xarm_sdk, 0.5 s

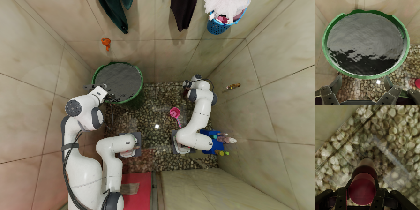R 633 -502 210, 4 -4 -100, -69 -72 0, 47. L 351 340 812, 48 1 -88, 3 -100 0, 87. Camera 69 -5 1544, 25 -3 -97, -6 -100 2
right.set_servo_cartesian([633.4, -501.8, 209.6, 180.0, -2.9, -43.9])
right.set_gripper_position(454)
left.set_servo_cartesian([350.9, 339.5, 811.7, 179.7, -28.8, 1.7])
left.set_gripper_position(846)

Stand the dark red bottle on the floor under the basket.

right.set_servo_cartesian([632.2, -499.1, 208.7, 180.0, -2.9, -43.9])
right.set_gripper_position(676)
